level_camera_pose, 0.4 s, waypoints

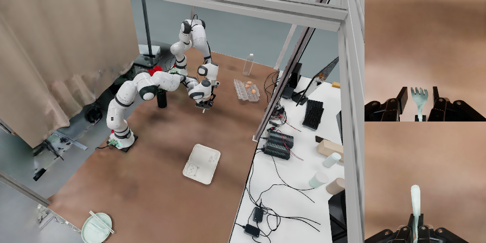R 199 1223 1202, 7 97 24, -95 0 30, 9. L 220 1232 1271, -13 91 -40, 96 1 -27, 42. Camera 1378, 0 76 65, 100 0 0
R550806551507597524405500530009 L555808568487591460596501473042

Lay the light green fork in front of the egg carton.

R550806551507597524405500530000 L555808568487591460595500470002
